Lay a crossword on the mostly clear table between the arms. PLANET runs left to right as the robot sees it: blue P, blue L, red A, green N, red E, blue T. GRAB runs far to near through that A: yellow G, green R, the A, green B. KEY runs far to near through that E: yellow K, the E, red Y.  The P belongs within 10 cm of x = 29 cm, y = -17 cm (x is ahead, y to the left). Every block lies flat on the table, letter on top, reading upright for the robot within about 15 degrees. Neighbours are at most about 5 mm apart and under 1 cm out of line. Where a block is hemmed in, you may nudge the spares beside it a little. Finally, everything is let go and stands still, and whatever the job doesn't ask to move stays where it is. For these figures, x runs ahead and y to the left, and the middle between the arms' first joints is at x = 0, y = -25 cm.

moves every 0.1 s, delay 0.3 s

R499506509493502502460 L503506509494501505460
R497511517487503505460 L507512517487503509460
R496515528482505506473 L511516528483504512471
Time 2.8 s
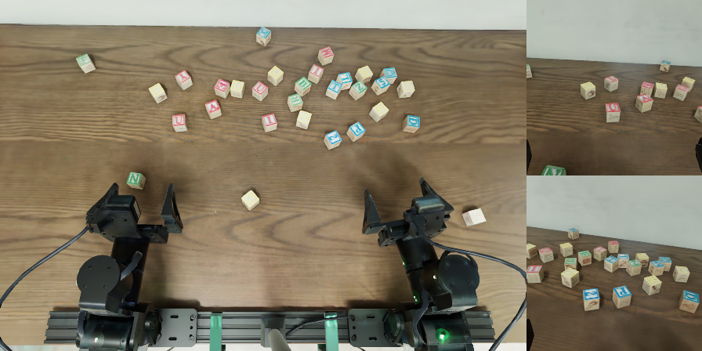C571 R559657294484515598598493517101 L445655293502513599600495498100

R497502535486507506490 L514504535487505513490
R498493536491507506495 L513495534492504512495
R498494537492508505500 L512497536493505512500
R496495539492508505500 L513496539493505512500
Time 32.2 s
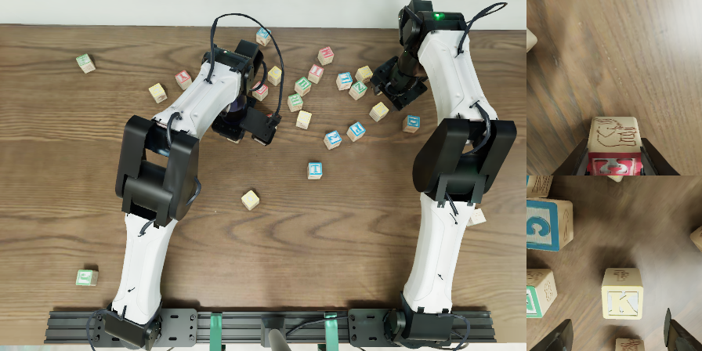C571 R573686357499600504559504419053 L485694338500600501460501408029

L530468484503488497490
L541477479502488497490
L544478478503488497490
L543478476503487497490
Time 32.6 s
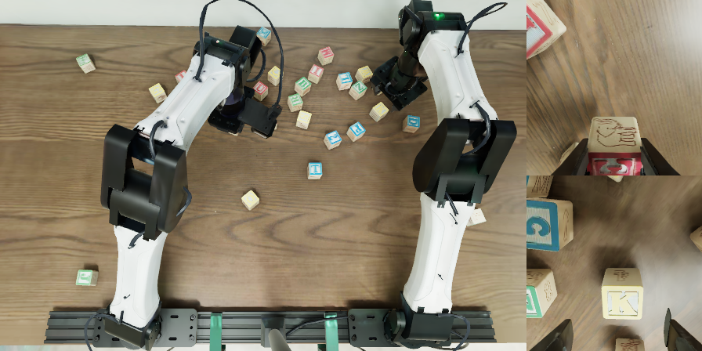C571 R573686357499600504559504419053 L487683336502600505465505406029

L541478475503486497490
L539478475502486497490
L539480475502486498490
L538482476502486497490
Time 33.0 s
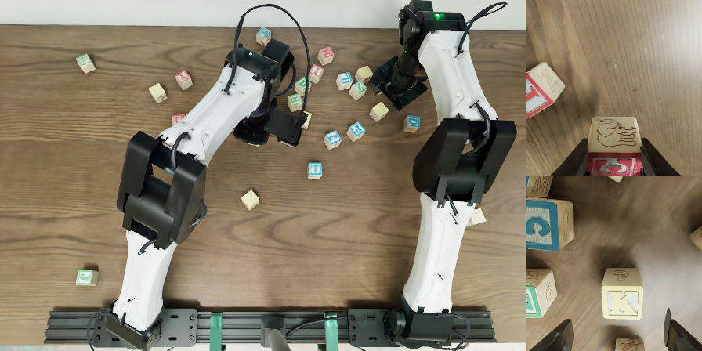C571 R573686357499600504559504419053 L501683329502600505474505404029

L535483481503487497490
L530483485503489497490
L524487489503490497490
L521490493503491497490
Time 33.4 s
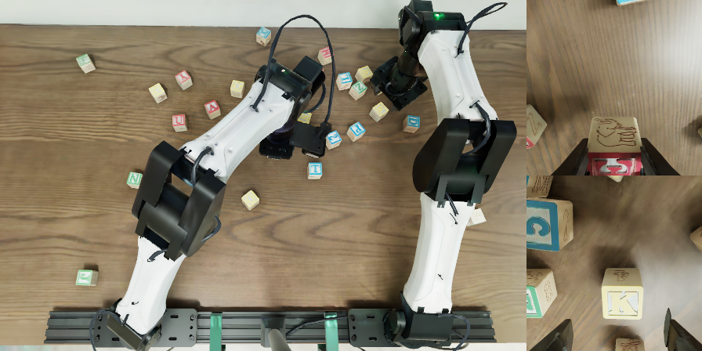C571 R573686357499600504559504419053 L512683321501600503484503401029

L518493494503492498490
L516495495503493498490
L515496495502495498490
L513498494502495499490
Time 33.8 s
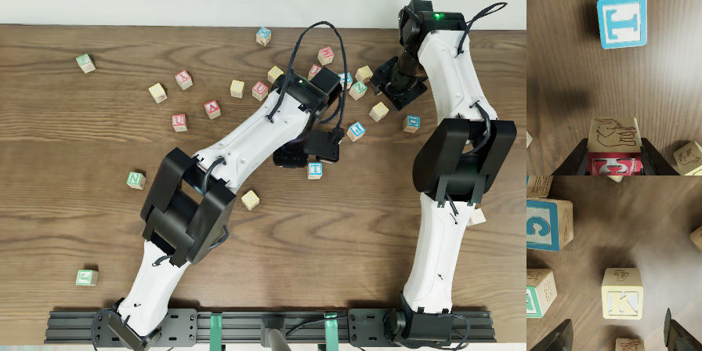C571 R573686357499600504559504419053 L516683318501600503492503400029

L513500494501496499490
L513502493501496499490
L511502493501497500490
L509502494
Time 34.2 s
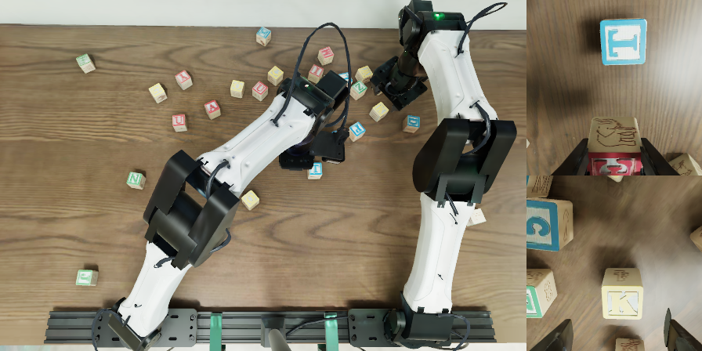C571 R573686357499600504559504419053 L519683317503600505496505400029

L507501495
L506501497
L506500497
L506500497
